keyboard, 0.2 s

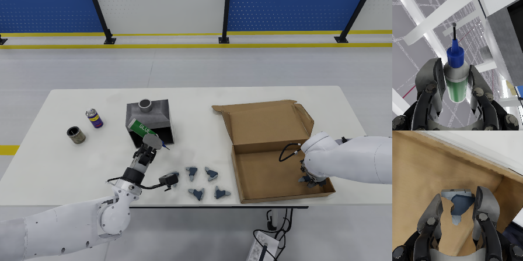R 392 729 313, 27 95 17, 45 4 -89, 45. L -147 563 373, 36 -15 92, -48 82 32, 34. Camera 774, -2 81 58, 100 2 0

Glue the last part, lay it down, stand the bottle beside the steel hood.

R> a11 r18 w2 i1 q2 j2 x45 L> x34
